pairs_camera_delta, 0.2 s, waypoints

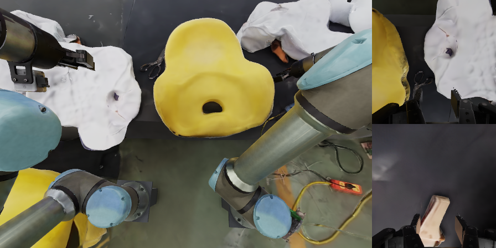R 482 -249 843, -31 3 95, -81 52 -28, 54. L -292 -166 440, 3 -12 99, -100 -4 2, 45. Camera 750, -2 -37 -93

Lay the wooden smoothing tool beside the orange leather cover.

R: position x=+0 y=+3 z=+7 rotation rx=+0.0 ry=+0.0 rz=+0.0 grip=+1 | L: position x=+0 y=+0 z=+0 rotation rx=+0.0 ry=+0.1 rz=+0.0 grip=-1
